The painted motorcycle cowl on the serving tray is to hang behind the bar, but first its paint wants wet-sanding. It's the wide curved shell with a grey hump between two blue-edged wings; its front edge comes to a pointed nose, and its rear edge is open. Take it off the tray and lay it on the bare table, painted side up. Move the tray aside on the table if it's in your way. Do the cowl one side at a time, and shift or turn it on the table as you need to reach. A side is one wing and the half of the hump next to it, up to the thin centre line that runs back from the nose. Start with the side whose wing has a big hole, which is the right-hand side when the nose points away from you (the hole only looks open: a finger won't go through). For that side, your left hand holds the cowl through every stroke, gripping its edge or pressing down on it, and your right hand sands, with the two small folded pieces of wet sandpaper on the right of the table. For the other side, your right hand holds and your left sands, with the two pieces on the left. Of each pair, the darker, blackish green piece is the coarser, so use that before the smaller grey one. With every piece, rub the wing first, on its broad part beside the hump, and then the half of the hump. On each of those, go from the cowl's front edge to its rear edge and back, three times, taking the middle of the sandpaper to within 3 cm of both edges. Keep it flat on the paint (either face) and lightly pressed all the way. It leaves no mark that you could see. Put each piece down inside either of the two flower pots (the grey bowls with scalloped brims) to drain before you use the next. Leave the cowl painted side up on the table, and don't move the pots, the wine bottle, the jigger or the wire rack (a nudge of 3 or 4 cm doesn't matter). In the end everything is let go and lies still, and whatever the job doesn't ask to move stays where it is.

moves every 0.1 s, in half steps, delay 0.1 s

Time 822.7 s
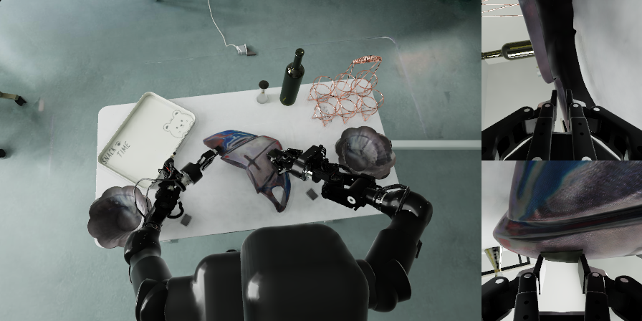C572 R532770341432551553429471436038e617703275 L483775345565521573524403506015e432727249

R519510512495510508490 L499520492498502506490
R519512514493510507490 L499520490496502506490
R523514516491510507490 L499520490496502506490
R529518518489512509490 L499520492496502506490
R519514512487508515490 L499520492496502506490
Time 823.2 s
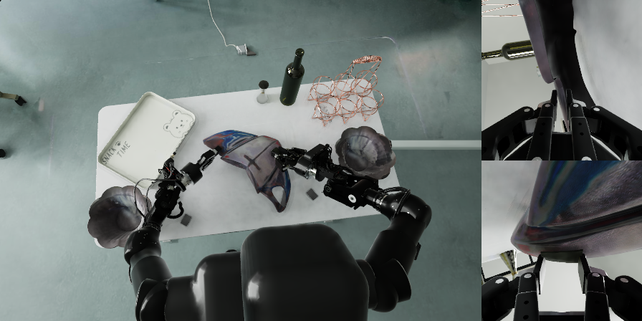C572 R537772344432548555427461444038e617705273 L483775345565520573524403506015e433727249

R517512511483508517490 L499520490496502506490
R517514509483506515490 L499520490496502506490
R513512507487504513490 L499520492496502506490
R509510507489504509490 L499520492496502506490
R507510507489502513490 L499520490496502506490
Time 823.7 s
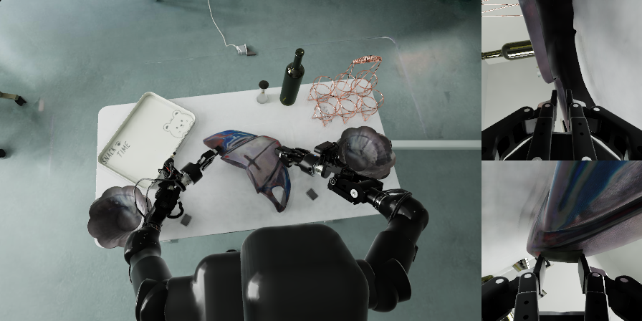C572 R540775346428546552431444454038e616708272 L483775345565521573524403506014e433727249

R507508507489502517490 L499520490498500506490
R509510507486502519490 L499520492498502506490
R504506504491500513490 L499520490496502506490
R500504504 L499520490496502506490
R494500501 L499520490496502506490
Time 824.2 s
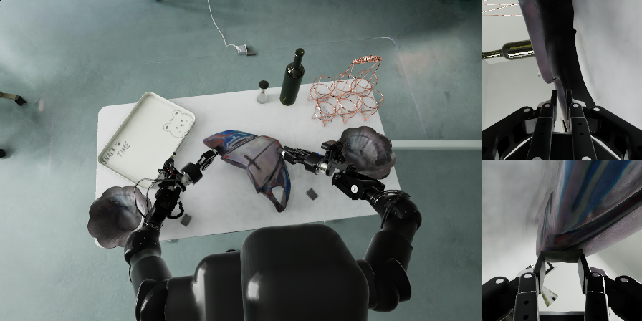C572 R543777347423541549438432461038e614711272 L483775345565520573524403506015e433727249

R494500500 L499520492496502506490
R494498500 L499520492496502506490
R494498500 L499520490496502506490
R494498500 L499520490496502506490
R494498500 L499520492496502506490
R494498500 L499520492496502506490
R496498500 L499520490496502506490
R496498500 L499520490496502506490
R494498500 L499520492496502506490
R494498500 L499520492498502506490
R496498500 L499520490498502506490
R496498498 L499520490496502506490
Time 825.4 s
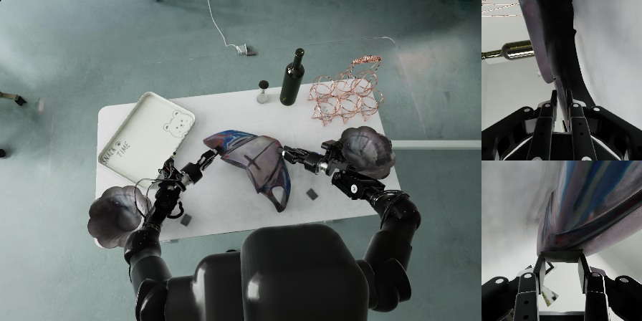C572 R543777348423541549438432461038e614711272 L483775345565520573524403506015e433727249

R496498498 L499520490496502506490
R492492495502496502490 L499520492496502506490
R487486493504492502490 L499520492496502506490
R483482489510492495490 L499520490496502506490
R481482488517492487490 L499520490496502506490
R479482486519492484490 L499520492496502506490
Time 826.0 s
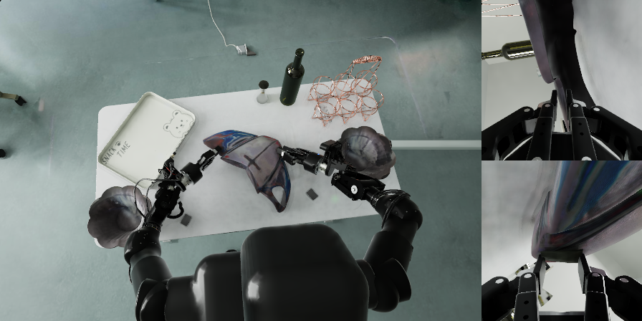C572 R541776347423542549437436456038e614710272 L483775345565521573524403506015e433727249

R479482484519492484490 L499520492496502506490
R477480482515490485490 L499520490496502506490
R479484484513490487490 L499520490496502506490
R479486486511490489490 L499520492496502506490
R479488486509490491490 L499520492498502506490
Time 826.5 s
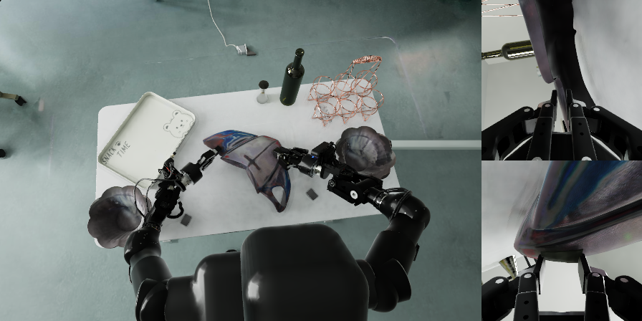C572 R537772344427546550432453444038e617706273 L483775345565521573524403506015e432726249

R479488484509490491490 L499520490498502506490
R479488482507490491490 L499520490496502506490
R478486480507488493490 L499520490496502506490
R479490484507490493490 L499520492496502506490
R483492487507492493490 L499520492496502506490
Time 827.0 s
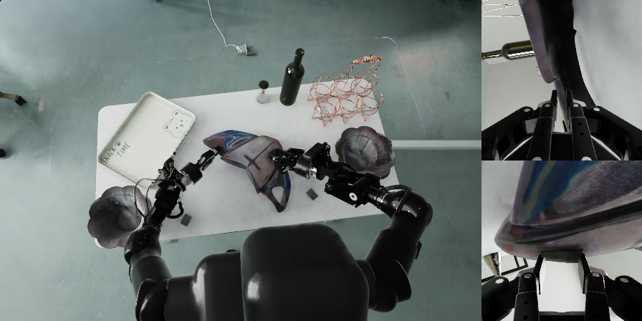C572 R533770340427549548433463435038e617703274 L483775345565520573524403506014e433727249

R481490484506490495490 L499520490496502506490
R481492484506490497490 L499520490496500506490
R483494485504490496490 L499520492496500506490
R481492484504490496490 L499520490498502506490
R481492482504490496490 L499520490498502506490
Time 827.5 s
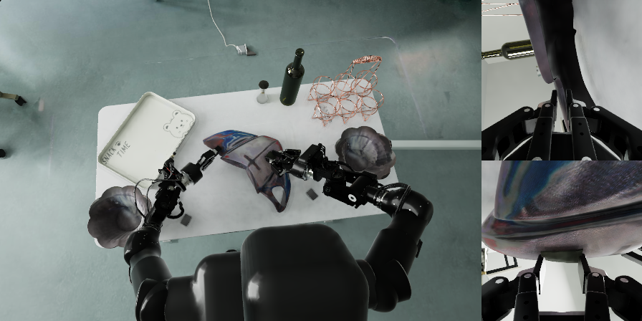C572 R529769338426550545436470429038e617702275 L483775345564521574524403506015e432727248

R481492482504490498490 L499520492496502506490
R483494485502492498490 L499520492496502506490
R483494485502490498490 L499520490496502506490
R481494482504490498490 L499520490496502506490
R480494480504490498490 L499520492496502506490
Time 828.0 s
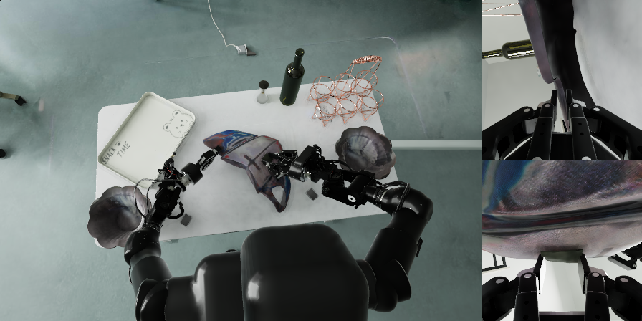C572 R526767334425551542441475424038e617701276 L483775345565520574524403506014e432727249

R480494480504490498490 L499520492496502506490
R482494480504490498490 L499520490496502506490
R482494480504490496490 L499520490496502506490
R482494480504490496490 L499520492496502506490
R482494480504490496490 L499520492498502506490
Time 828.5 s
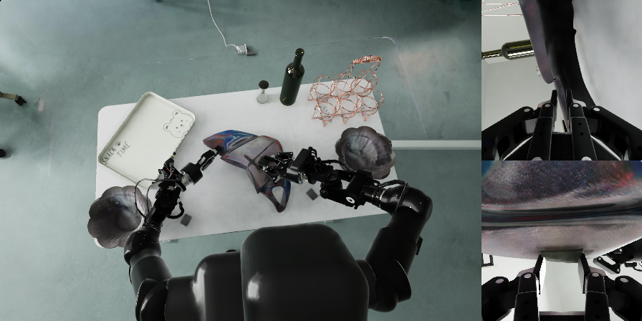C572 R522766331423551538446480418038e616700277 L483775345565521574524403506014e432727249

R483496483504490496490 L499520490498502506490
R481496482504488496490 L499520490496502506490
R482496480504488496490 L499520490496502506490
R478494476504488496490 L499520492496502506490
R482496478505490492490 L499520492496502506490
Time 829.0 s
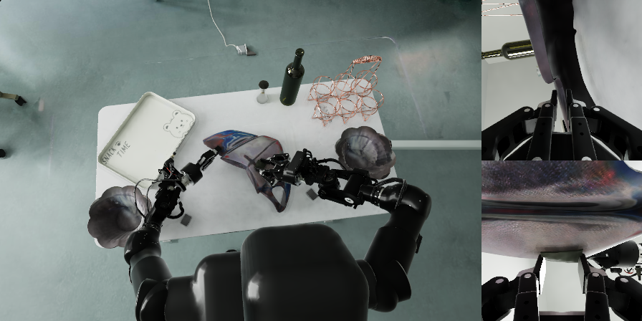C572 R519766327422553534452486413038e615699279 L483775345565520574524403506014e432727249

R484496481505490492490 L499520490496502506490
R482496478505488492490 L499520490496502506490
R484496481505490490490 L499520492496502506490
R484498479505490488490 L499520492498502506490
R484498479505490490490 L499520490498502506490
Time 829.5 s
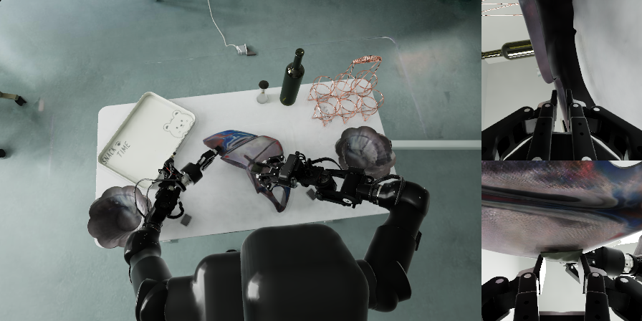C572 R515765323425558531458494410038e613697281 L483775345565520574524403506014e432727249

R487498483503492492490 L499520490496502506490
R489500485505494490490 L499520492496502506490
R489504485509494487490 L499520492496502506490
R487504483509494487490 L499520490496502506490
R489502487505496492490 L499520490496502506490
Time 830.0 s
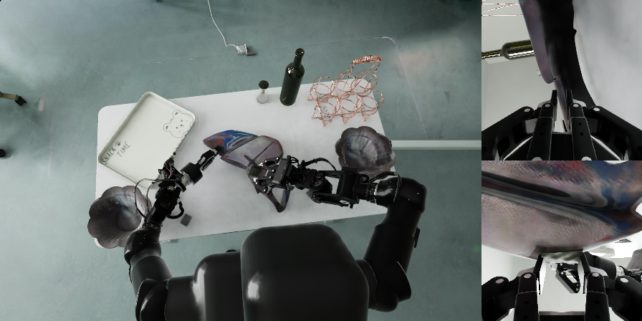C572 R513765321429563532462504408038e611695283 L483775345565520574523403506014e433727249

R495504492 L499520492496502506490
R498504496 L499520492496502506490
R500504496 L499520490496502506490
R500504496 L499520490498502506490
R500504496 L499520492498502506490
R500504496 L499520492496502506490
R500504496 L499520490495502508490
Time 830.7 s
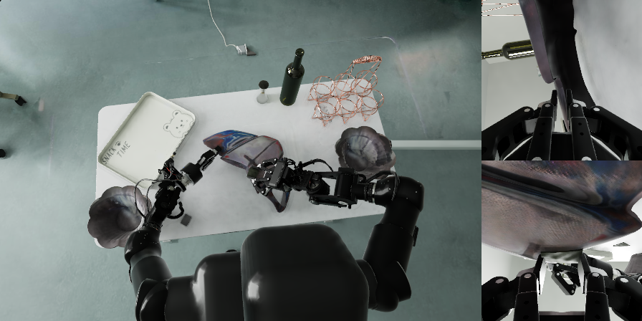C572 R512765320430564532463506407038e610695284 L483775345565520574523403506014e433727249

R500504496 L499520490495502508490
R502504496 L499520492498502506490
R502504496 L499520492496502506490
R502504496 L499520490496502506490
R502504496 L499520490496502506490
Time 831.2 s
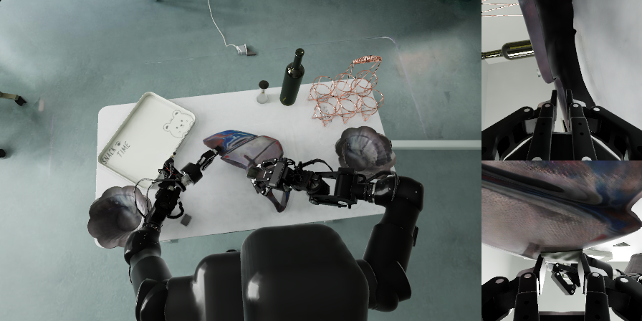C572 R511765320430564532463506407038e610695284 L483775345565521573524403506015e432727249

R502504496 L499520492496502506490
R502504496 L499520492496502506490
R506502502502504500490 L499520490496502506490
R511502509506508502490 L499520490496502506490
R515502513501510506490 L499520492498502506490
R518504520497510510490 L499520492498502506490
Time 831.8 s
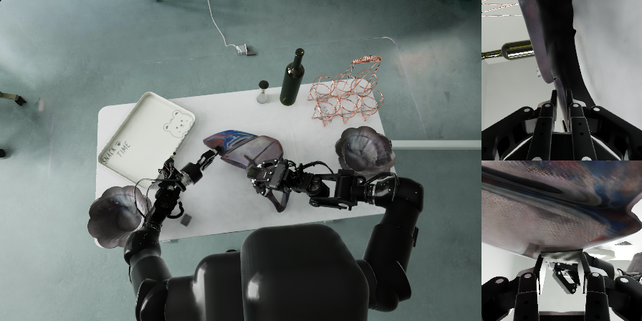C572 R512765320430562535461507408038e611696283 L483775345565521573524403506015e432727249

R522504524495512512490 L499520490496502506490
R524504528495512510490 L499520490496502506490
R526506526495512508490 L499520492496502506490
R528506530495514508490 L499520492496502506490
R528508526496514506490 L499520490496502506490
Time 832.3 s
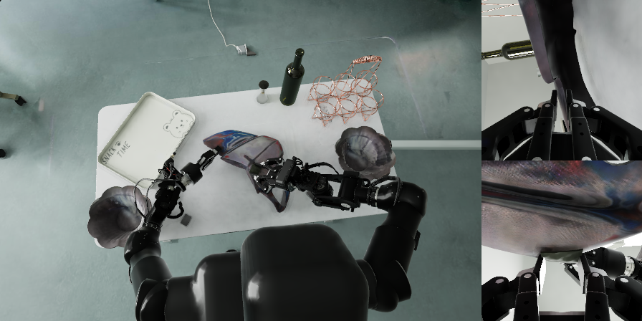C572 R514765323426556537454498411038e613698280 L483775345565521573524403506015e432727249

R528508526496512504490 L499520490496502506490
R528508526496512504490 L499520492496502506490
R528508526496512504490 L499520492496502506490
R526508524496512504490 L499520490496502506490
R528508526496512502490 L499520490496502506490
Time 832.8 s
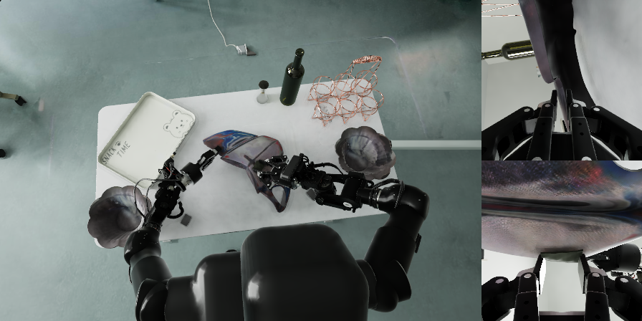C572 R518766327425553540448491415038e615700279 L483775345565521573524403506015e432727249

R528508526496512502490 L499520492498502506490
R530508527496514502490 L499520492498502506490
R526508522494512501490 L499520490496502506490
R526508522494512501490 L499520490496502506490
R526508524496512502490 L499520492496502506490
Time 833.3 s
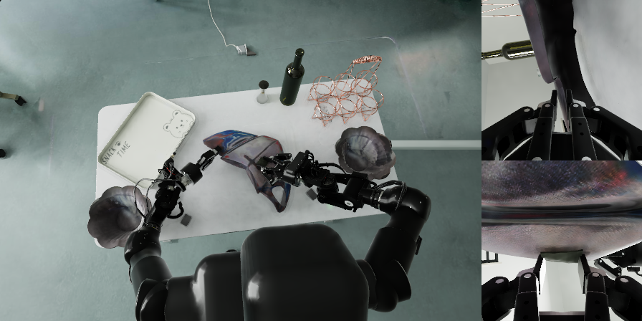C572 R522766331427552544441484421038e616700277 L483775345565520573524403506014e433727249

R524508522496510502490 L499520492496502506490
R526508522498510500490 L499520490496502506490
R526508520498512500490 L499520490496502506490
R526508520498512500490 L499520492496502506490
R526510520498512500490 L499520492496502506490
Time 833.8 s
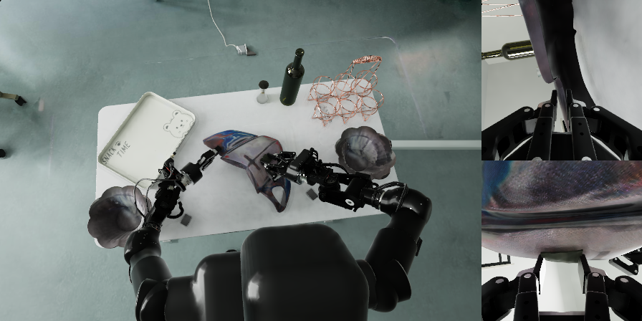C572 R525768334429552547436480426038e616701276 L483775345565521573524403506014e432727249

R526510522498512502490 L499520490496502506490
R526510522496512502490 L499520490498502506490
R526512520496510502490 L499520492498502506490
R525512518496510504490 L499520492496502506490
R527512518494512505490 L499520490496502506490
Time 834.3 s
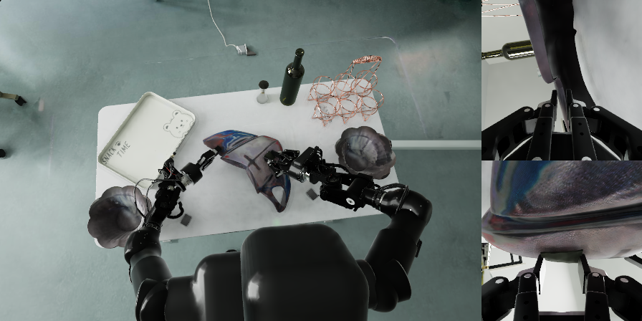C572 R529769338431551551432476431038e617702275 L483775345565520573524403506014e433727249

R527512518494512505490 L499520490496502506490
R525512516494510505490 L499520492496502506490
R523512516494510505490 L499520492496502506490
R523512516494512505490 L499520490496502506490
R523512514493512507490 L499520490496502506490
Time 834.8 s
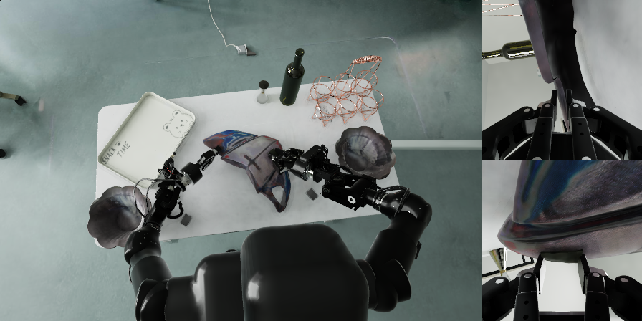C572 R533770341431549553428467438038e617704274 L483775345565520573524403506014e433727249

R527516516491512509490 L499520492496502506490
R530518521491512509490 L499520492496502506490
R531520519485510511490 L499520490496502506490
R521514512483508515490 L499520490496502506490
R523516512483508513490 L499520492496502506490
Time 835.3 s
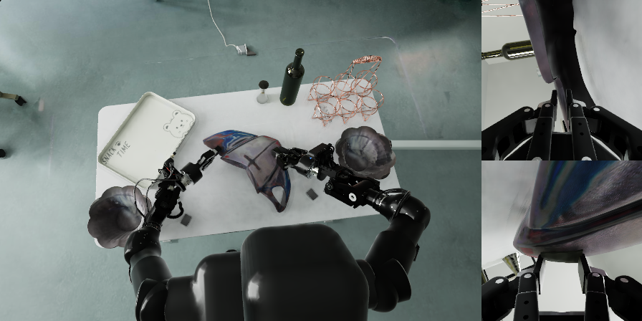C572 R537773345430546554429453448038e617707272 L483775345565520573524403506014e433727249

R517516509485506513490 L499520492498502506490
R513514507489504509490 L499520490498502506490
R511512507489502511490 L499520490496500506490
R513512507487502517490 L499520490495502508490
R515514507486502519490 L499520490496502506490
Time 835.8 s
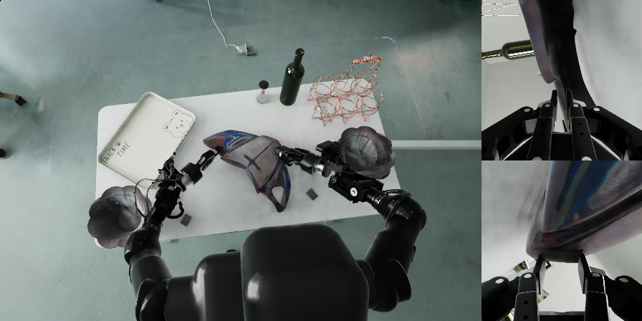C572 R541775347425543551434438456038e616709272 L483775345565521574524403506014e433727249

R510510505491502511490 L499520492498502506490
R504506504 L499520492498502506490
R498502500 L499520490496502506490
L499520490496502506490
L499520492496502506490
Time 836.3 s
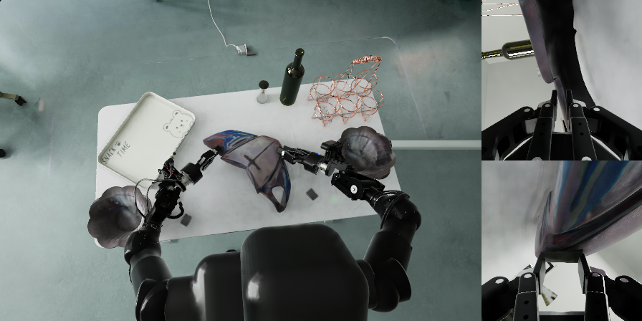C572 R542777347423541549438432460038e614711272 L483775345565520574524403506014e433727249

L499520492496502506490
L499520490496502506490
L499520490496502506490
L499520492496502506490
L499520492496502506490
L499520490496502506490
L499520490496502506490
L499520492496502506490
L499520492498502506490
L499520490498502506490
L499520490496502506490
L499520492496502506490
L499520492496502506490
R494494498502496502490 L499520490496502506490
R491488493504492502490 L499520490496502506490
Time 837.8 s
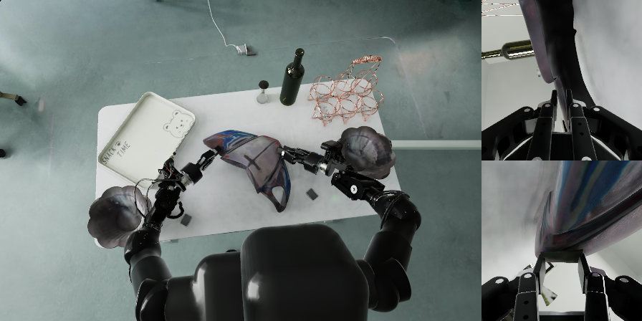C572 R542777347423541549439432460038e614711272 L483775345565520573524403506014e433727249

R485486491510492495490 L499520492496502506490
R483484491515492487490 L499520492496502506490
R479480486517492483490 L499520490496502506490
R477480486519492484490 L499520490498502506490
R477482484517492485490 L499520492498502506490
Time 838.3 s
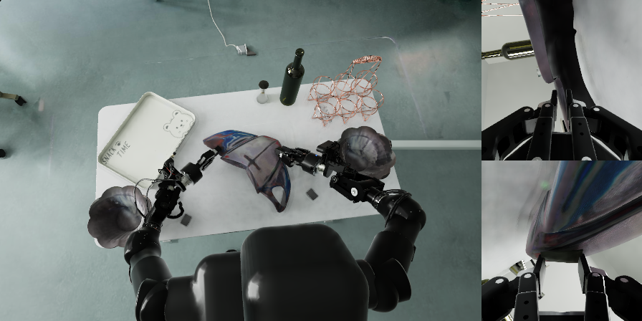C572 R540774346425543550434443450038e616708272 L483775345565520573524403506014e432727249

R479484484513490487490 L499520492496502506490
R477484484511490489490 L499520490495502508490
R479486486509490489490 L499520490495502508490
R479488484509490491490 L499520492498502506490
R479488486507490491490 L499520492496502506490
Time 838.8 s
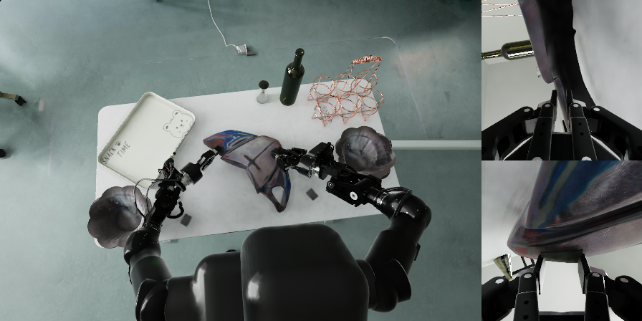C572 R536772343427547550432458440038e617705273 L483775345565521573524403506015e432727249

R475486484507490493490 L501520492496502506490
R477488484506490495490 L501520490496502506490
R483490485506490495490 L499520492496502506490
R481490484507490493490 L499520492496502506490
R481492484506490495490 L501520492496502506490
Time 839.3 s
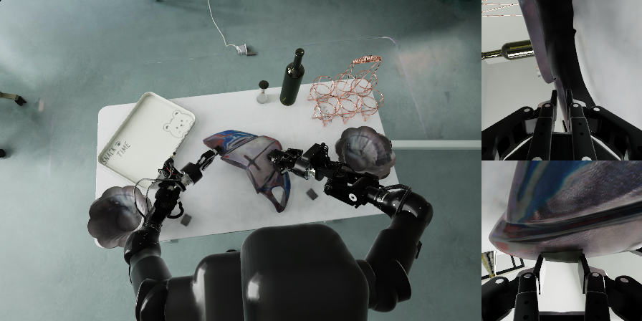C572 R532770339427550547434466433038e617703274 L483775345565521573524403506015e432727249

R481492484506490497490 L501520490496502506490
R481492486504490496490 L499520490496502506490
R479492484504490498490 L499520492498502506490
R479492484504490498490 L501520492498502506490
R479492482502490498490 L501520492496502506490
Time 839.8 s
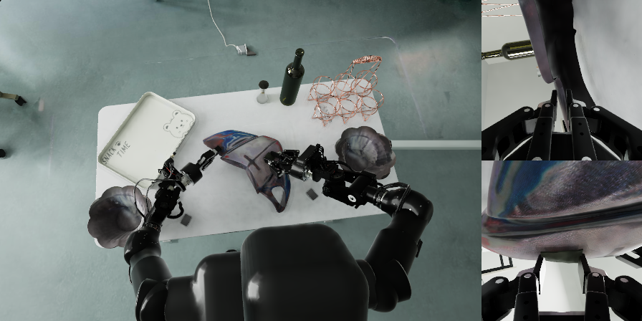C572 R528768336426550544438472427038e617702276 L483775345565520573524403506014e432727249

R479492482502490498490 L499520490496502506490
R481492482504490498490 L499520490496502506490
R481494482504490498490 L501520492496502506490
R481494482504490498490 L501520492496502506490
R479494482506490497490 L499520490496502506490
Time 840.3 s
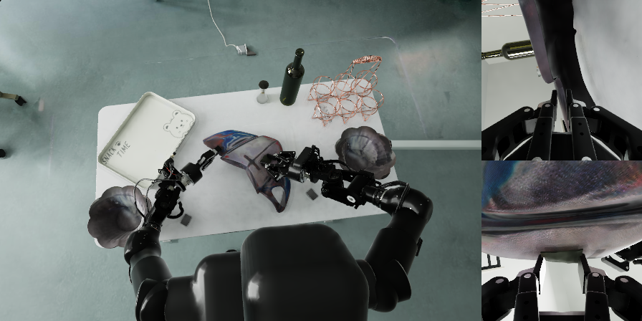C572 R524767333424551540443476421038e616701277 L483775345565520573524403506014e432727249

R480494480506490497490 L499520490496502506490
R480494480504490498490 L501520492496502506490
R481494482504490496490 L501520492496502506490
R482494480504490496490 L499520492496502506490
R480494480504490496490 L499520490496502506490
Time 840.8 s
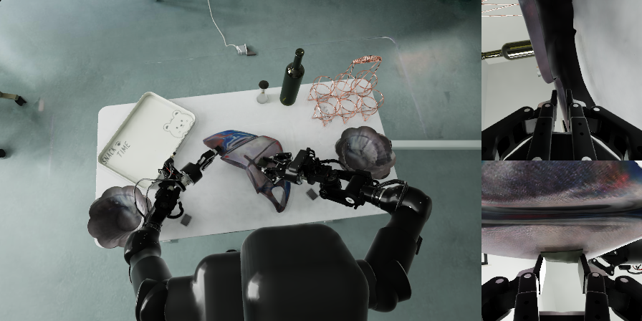C572 R521766329423552537448482416038e616700278 L483775345565521573524403506014e432727249

R481496482504490494490 L501520490496502506490
R482494480504490494490 L501520492496502506490
R482494480504490494490 L501520492496502506490
R483496483505490492490 L499520492498502506490
R483496483505488490490 L499520490498502506490
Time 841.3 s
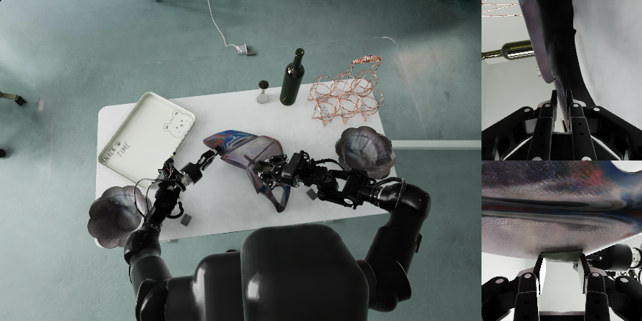C572 R517765325423554533454489412038e615698279 L483775345565521573524403506014e432727249

R482496478505488490490 L501520490496502506490
R482496480505490490490 L501520492496502506490
R484498481505492490490 L501520492496502506490
R487498483503492492490 L499520490496502506490
R487500483505492490490 L499520490496502506490
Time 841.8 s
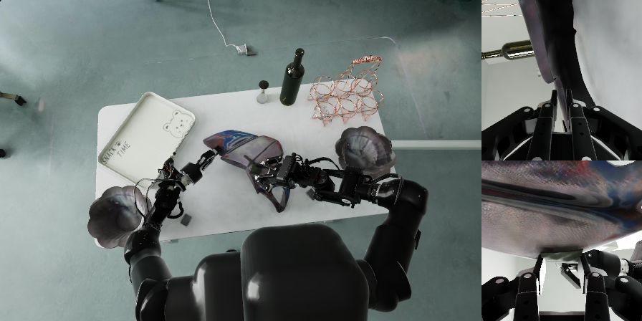C572 R514765322426560531460497409038e613696282 L483775345565520573524403506014e432727249

R487502485509494487490 L501520492496502506490
R485502483509494487490 L501520492496502506490
R487502485504496494490 L499520490496502506490
R495504494 L499520490496502506490
R498502498 L501520492496502506490
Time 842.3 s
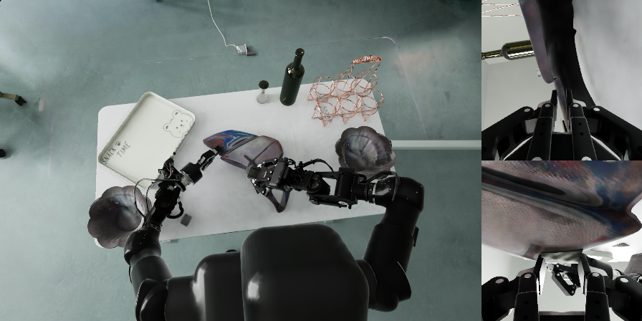C572 R512765320430564532463506407038e610695283 L483775345565521573524403506014e432727249

L501520492498502506490
L499520492498502506490
L501520490496502506490
L501520490496502506490
L501520492496502506490
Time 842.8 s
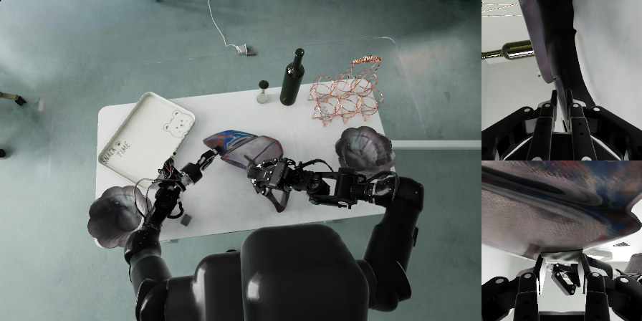C572 R512765320430564532463506407038e610695283 L483775345565520573524403506014e433727249

L499520492496502506490
L499520490496502506490
L501520490496502506490
L501520492496502506490
L501520492498502506490
L499520490498502506490
L501520490496502506490
L501520492496502506490
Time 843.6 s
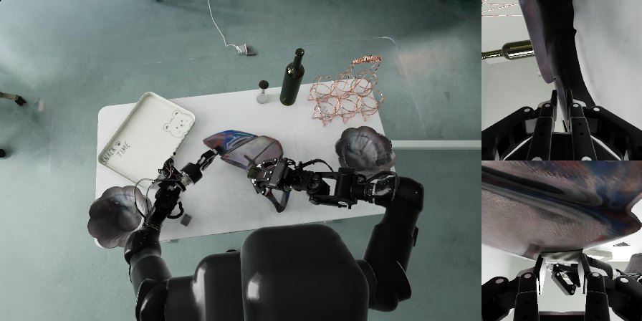C572 R512765320430564532463506407038e610695283 L483775345565520573524403506014e433727249

L501520492496502506490
R504502502502504500490 L499520490496502506490
R509502509506508502490 L499520490496502506490
R513502513503510506490 L501520492496502506490
R518504520497510510490 L501520492496502506490
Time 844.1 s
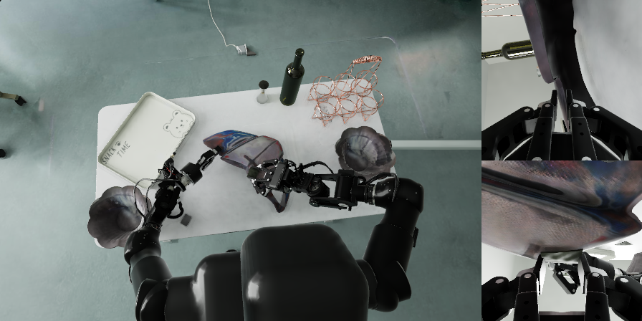C572 R512765320430562535460507408038e611696283 L483775345565520573524403506014e432727249

R522504524495512512490 L499520490496502506490
R526506528495512510490 L499520490496502506490
R526506526495512508490 L501520492496502506490
R528506528496514506490 L501520492498502506490
R530508529496514506490 L499520490498502506490
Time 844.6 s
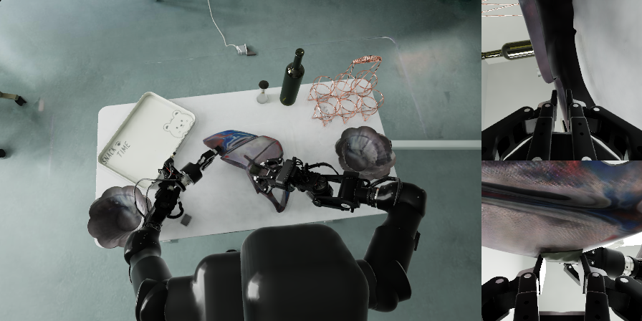C572 R514765323426556537454498411038e613699280 L483775345565520573524403506014e432727249

R528508528496512506490 L501520490496502506490
R526508526496512504490 L501520492496502506490
R526506526496512504490 L501520492496502506490
R528508526496512502490 L499520490496502506490
R530508527496512502490 L499520490496502506490
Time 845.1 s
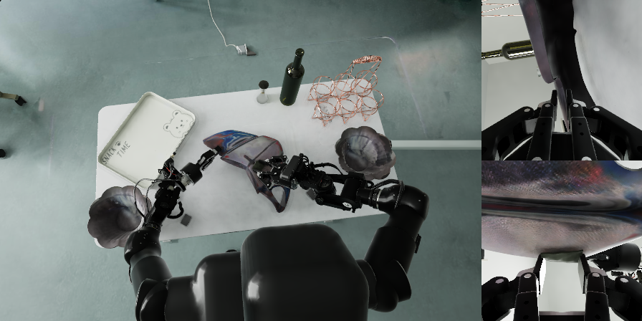C572 R518766327425553540448490415038e615700278 L483775345565520573524403506014e433727249

R528508524496512502490 L501520492496502506490
R528510526496512502490 L501520492496502506490
R526508524496512502490 L499520490496502506490
R528508524494512501490 L499520490496502506490
R528510522496512502490 L501520492496502506490
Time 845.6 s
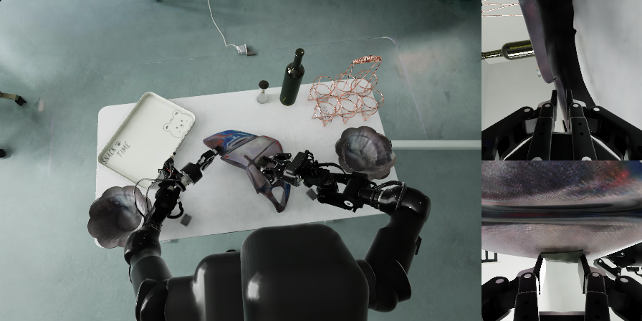C572 R521766331427552543442484420038e616701277 L483775345565520573524403506014e432727249

R526510522496512500490 L501520492496502506490
R524508520496512500490 L499520490496502506490
R526510522498512500490 L499520490498502506490
R528510522498512500490 L501520492498502506490
R528510522498512500490 L501520492496502506490
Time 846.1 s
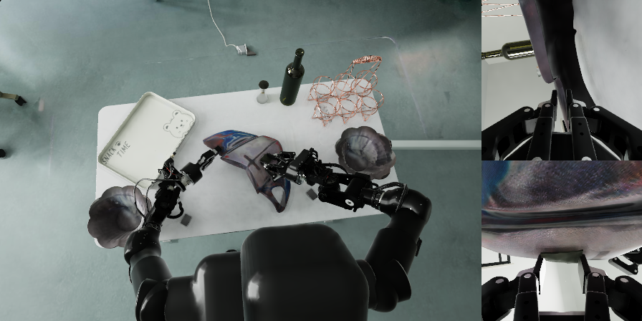C572 R525767334429552547436480426038e616702276 L483775345565520573524403506014e432727249

R528510522498512500490 L501520490496502506490
R528512520496512502490 L499520490495502508490
R528512520496512502490 L499520492496502506490
R528512520494510503490 L501520492496502506490
R529514518494510503490 L501520490498502506490
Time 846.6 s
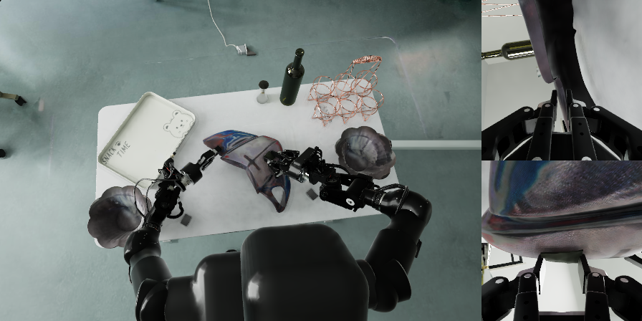C572 R529769338431551551432475431038e617703275 L483775345565521573524403506014e432727249

R529514518494512503490 L499520490498502506490
R525512516494512505490 L501520492496502506490
R525514518494512505490 L501520492496502506490
R525514516493510507490 L499520490496502506490
R525514514493510507490 L499520490496502506490
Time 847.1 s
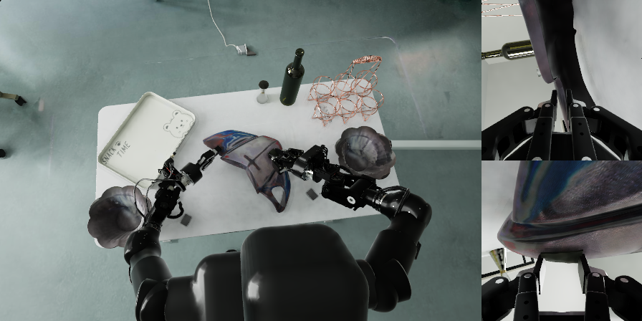C572 R533770341431549553429467438038e617704274 L483775345565521573524403506014e432727249

R529516518491512507490 L501520492496502506490
R527516516491512509490 L501520492496502506490
R521514514487510513490 L499520490496502506490
R521514512483508515490 L499520490496502506490
R523516512483506515490 L501520492496502506490
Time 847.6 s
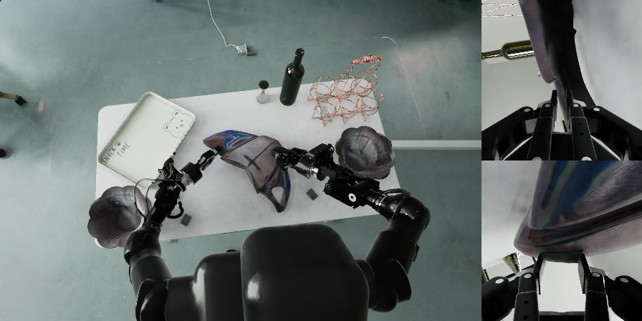C572 R537773345430546554429453448038e617707272 L483775345565521573524403506014e432727249

R519516510485506513490 L501520492496502506490
R515514507489504509490 L499520490496502506490
R511512507489502511490 L499520490496502506490
R513512507487502515490 L501520492498502506490
R513512507487502517490 L501520492498502506490
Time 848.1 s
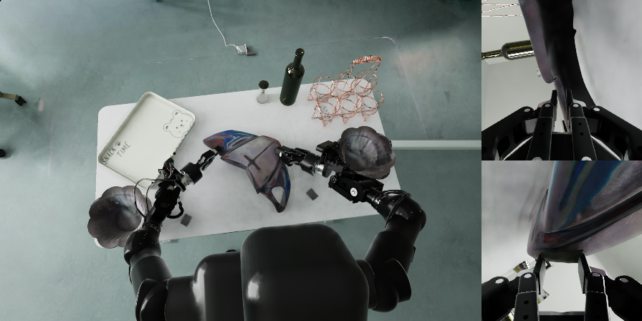C572 R541775346425543550435438456038e615709272 L483775345565521573524403506014e432727249

R509508507491502511490 L501520490496502506490
R504506504 L501520490496502506490
R498502502 L501520492496502506490
L499520492496502506490
L499520490496502506490
